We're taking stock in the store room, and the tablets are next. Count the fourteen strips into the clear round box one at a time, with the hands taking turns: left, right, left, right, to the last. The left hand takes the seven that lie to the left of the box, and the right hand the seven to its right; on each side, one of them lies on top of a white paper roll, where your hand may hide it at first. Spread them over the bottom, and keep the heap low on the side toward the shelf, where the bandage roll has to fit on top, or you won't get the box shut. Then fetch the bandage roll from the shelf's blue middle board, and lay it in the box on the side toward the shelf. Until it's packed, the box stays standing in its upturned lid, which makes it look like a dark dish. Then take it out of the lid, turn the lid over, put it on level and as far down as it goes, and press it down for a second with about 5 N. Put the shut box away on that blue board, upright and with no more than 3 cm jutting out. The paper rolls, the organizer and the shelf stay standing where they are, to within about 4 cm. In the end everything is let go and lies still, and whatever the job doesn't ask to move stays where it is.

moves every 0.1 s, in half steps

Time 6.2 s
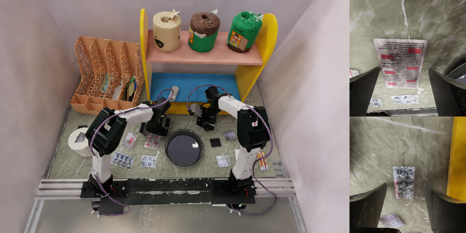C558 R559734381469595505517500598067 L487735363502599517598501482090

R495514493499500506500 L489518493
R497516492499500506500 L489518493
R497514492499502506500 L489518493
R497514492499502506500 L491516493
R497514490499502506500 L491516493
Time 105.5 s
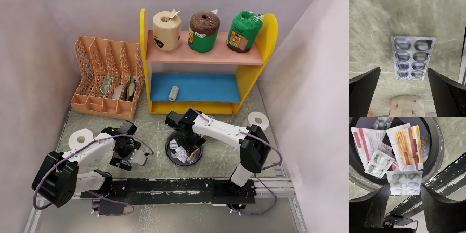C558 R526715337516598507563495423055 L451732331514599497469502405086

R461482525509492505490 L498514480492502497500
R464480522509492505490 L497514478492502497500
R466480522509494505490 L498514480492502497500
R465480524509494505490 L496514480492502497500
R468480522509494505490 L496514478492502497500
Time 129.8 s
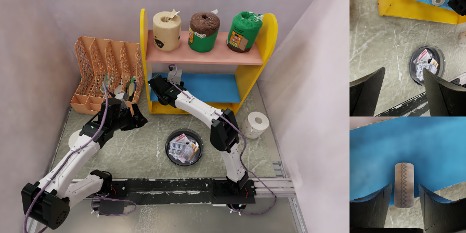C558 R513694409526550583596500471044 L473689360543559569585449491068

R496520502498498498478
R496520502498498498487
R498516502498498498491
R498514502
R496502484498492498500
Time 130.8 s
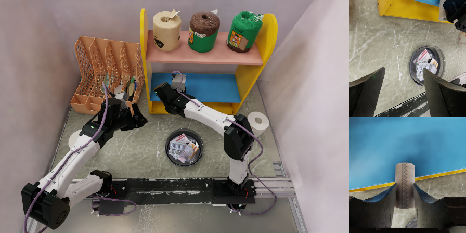C558 R517693396515551585599496484029 L473689360543559569585449491068

R472498415501452508500
R477508424501456506500
R477506440498450504500
R473502457498444502500
R476510465494438499500
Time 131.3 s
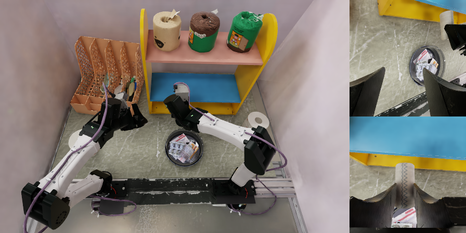C558 R518694383496552585600497507029 L473689360543559569585449491068

R478512466494436497500
R484514468492434497500
R488518465492434497500
R489520461492432497500
R487520457492430497500
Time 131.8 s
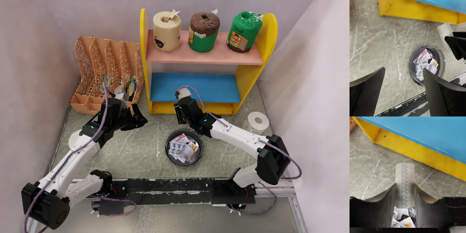C558 R521697376468558575590494542029 L473689360543559569585449491068

R487520455492428497500
R489520455492428499500
R489522453492428499500
R490524449492426497500
R492526447491426495500
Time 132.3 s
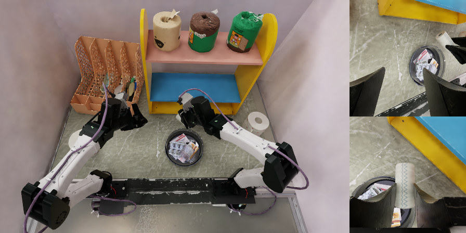C558 R524699371447562558570494571029 L473689360543559569585449491068

R494530444489426495500
R496538444487426495500
R497542442485426496500
R495544442485430496500
R494546446485436496500
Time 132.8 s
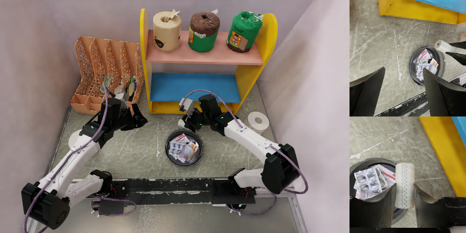C558 R527703365434566535542494591030 L473689360543559569585449491068

R491544453485444496500
R489536461486456498500
R488528467486462502500
R487520473488466503500
R487518477488468503500
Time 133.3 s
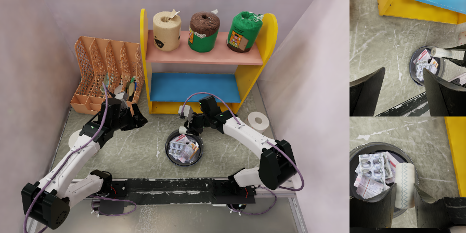C558 R528708360432570520524496597030 L473689360543559569585449491068

R485518478488468503500
R484512480489470505500
R484506484491476507500
R483502488491482507500
R483498490491488507500
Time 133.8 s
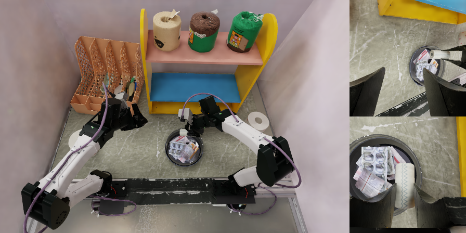C558 R529711359431572511513497599030 L473689360543559569585449491068

R481498490491490507500
R481498492489490507500
R483500492491492507500
R487500491493494507500
R493498493496496504500
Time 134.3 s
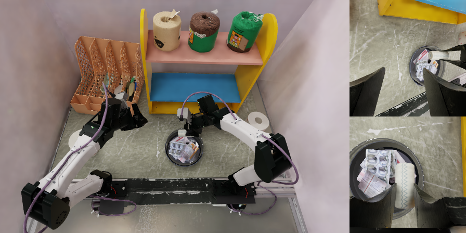C558 R527711358429571506509500600030 L473689360543559569585449491068

R497498494
hold
hold
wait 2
R502526502
R502554502
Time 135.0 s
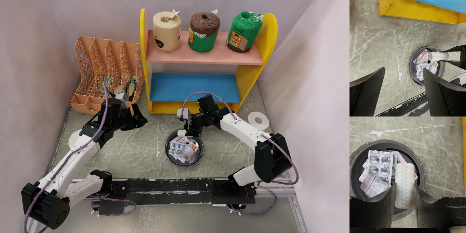C558 R526711357428569505508501600030 L473689360543559569585449491068

R502576504
R504594502
R501576506
R497554510506502501500
R497530510506502503514
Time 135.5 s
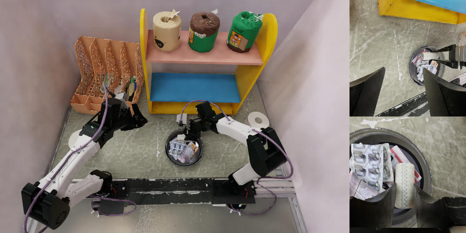C558 R527723357429570503508503600030 L473689360543559569585449491068

R501524506504502502514
R504518502502502500511
R504514500
R506482497
R506448495
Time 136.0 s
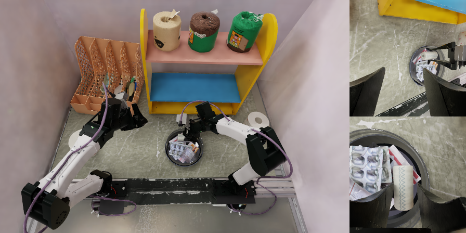C558 R526723358428569504508502600043 L473689360543559569585449491068

R513428490496512496500
R517410488496520496500
R524434481491536493500
R530468476483548488500
R531496476476558485500
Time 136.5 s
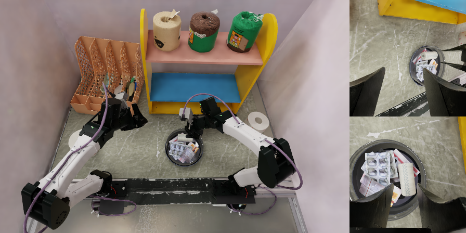C558 R528710357429569512520503598043 L473689360543559569585449491068

R531510476476562483500
R533516474476564483494
R535520474476566483494
R536518478476566485494
R536518480478568484500
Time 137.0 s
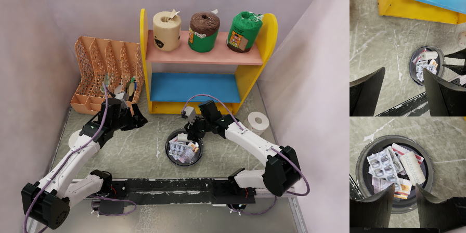C558 R531709353439576523547512587037 L473689360543559569585449491068

R538520480478568484500
R538520478478568484500
R540520477480568484500
R541520475480568484500
R543518475480568484494
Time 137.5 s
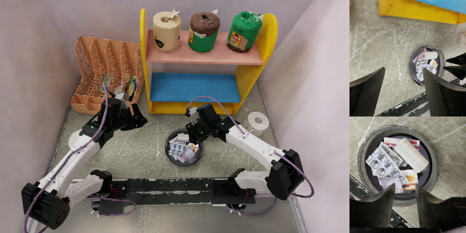C558 R535710349454583531576519562035 L473689360543559569585449491068

R545518475482568484494
R545518475482570482494
R545516473484568482500
R547512472484568484500
R548508476486568483500
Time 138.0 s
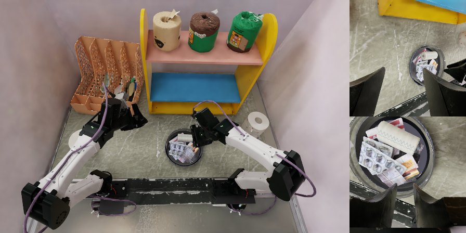C558 R540713343472591532594518530029 L473689360543559569585449491068

R539502485492554487500
R535500488494548487500
R531498490497544488500
R529496493499540488500
R526494495501534490500
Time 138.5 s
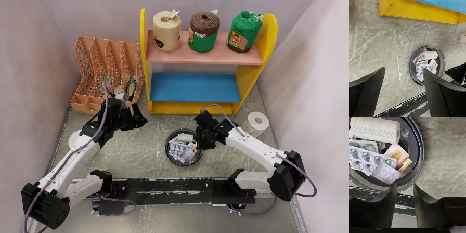C558 R545714339484595528599515506029 L473689360543559569585449491068

R524494497501532490495
R524494497503532490495
R526494497503532490500
R524494497503528490500
R520494502505522491500
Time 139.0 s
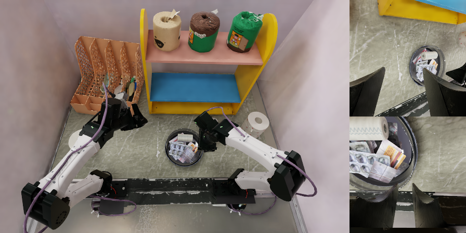C558 R547714337490596526599512492025 L473689360543559569585449491068

R517492506507516491500
R513492511509510493500
R511492511509508493500
R511492511511506493500
R511494509509506493500
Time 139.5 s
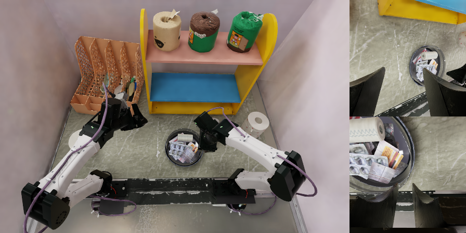C558 R548714337493596527599510488025 L473689360543559569585449491068

R509494509507504495500
R507498507504502498500
R502500504
hold
hold
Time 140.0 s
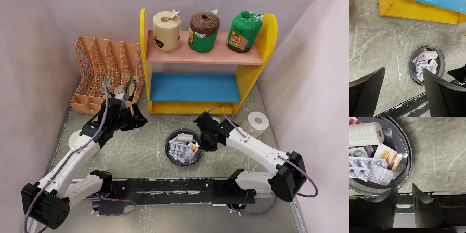C558 R548713338495595530599509486025 L473689360543559569585449491068

hold
R500506500498512500500
R502510498498524500500
R502516498496536500500
R504522496494546501500
R505526493492548501500
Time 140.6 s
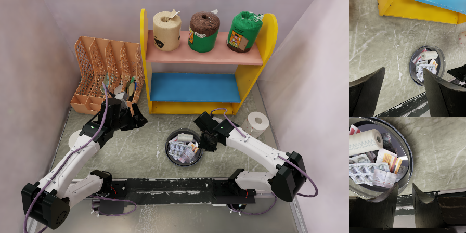C558 R548713339497595531596511474025 L473689360543559569585449491068

R507530491490548499500
R507546489490536497500
R509560487491524495500
R509574487491514495500
R503576492495506494500
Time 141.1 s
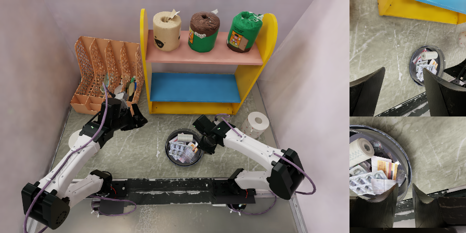C558 R549720338503596528588510454025 L473689360543559569585449491068

R498558498498504498495
R496540500500502498495
R498524500500500500486
R502520496498500498489
R505520491498500496483
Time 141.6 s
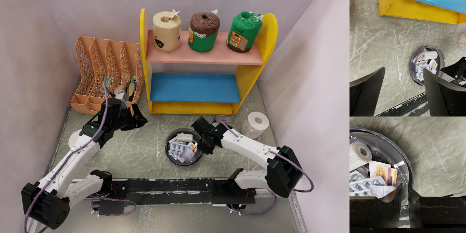C558 R548723339502596528588512453007 L473689360543559569585449491068

R505520491496500496491
R505518491
R505516491
R505510491
R505504491
R505476491
R505446491
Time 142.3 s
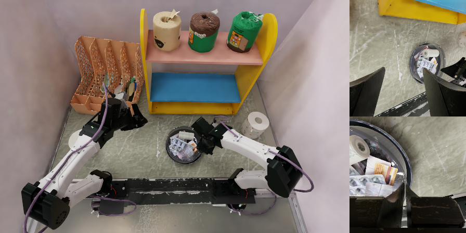C558 R548723338504596528588510453002 L473689360543559569585449491068

R510418497
R511394507
R531412525
R560440531
R578466533
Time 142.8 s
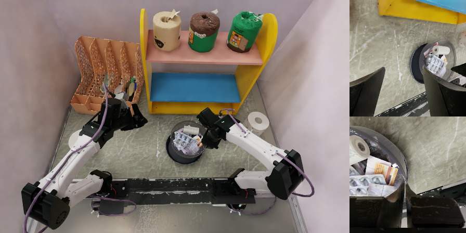C558 R555712342507596526586508449002 L473689360543559569585449491068

R579476535500492502499
R571482538501486506499
R567484541503484508499
R566486547505484507499
R562486551507484509499
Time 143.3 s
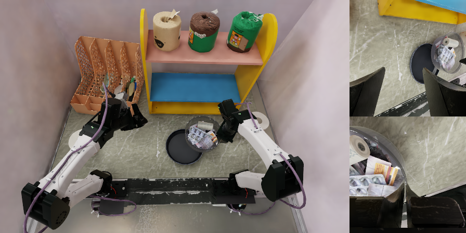C558 R572712348509597523585505447002 L473689360543559569585449491068

R563488555507482509499
R563490559507484509499
R562486565509482509499
R563480573513484509499
R557494574515484508499
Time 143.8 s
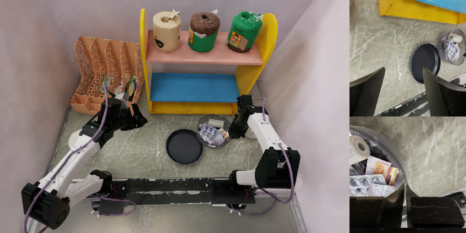C558 R588715355509598520585503447002 L473689360543559569585449491068

R554512570515484508499
R535514556515484508499
R515530545515486508499
R500544536515488506499
R493550525513490509499
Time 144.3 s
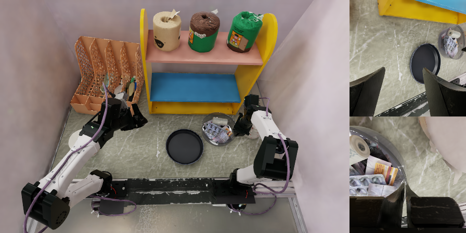C558 R594722361507597522587505451002 L473689360543559569585449491068

R492546521509492509499
R493522523511494507499
R494520519509494505499
R494518519509496505514
R496518519509496505506
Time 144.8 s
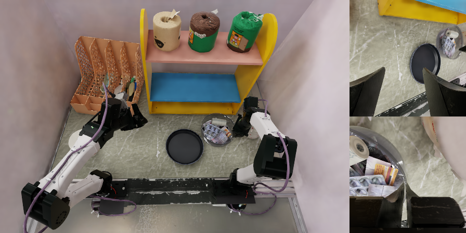C558 R594725361506597524587507451007 L473689360543559569585449491068

R496512519507496505518
R494496515507496505511
R495460511504496504512
R495428507502496504500
R479412506502486504500
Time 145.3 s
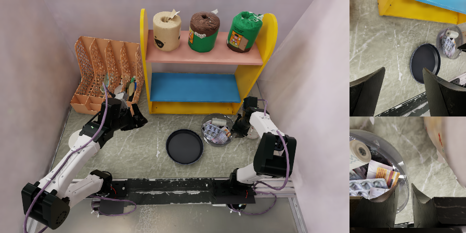C558 R594724364505597525587508452021 L473689360543559569585449491068

R463404508504474504500
R441428499502460504500
R425452493498450504500
R421468493498446504500
R421474497498444504500
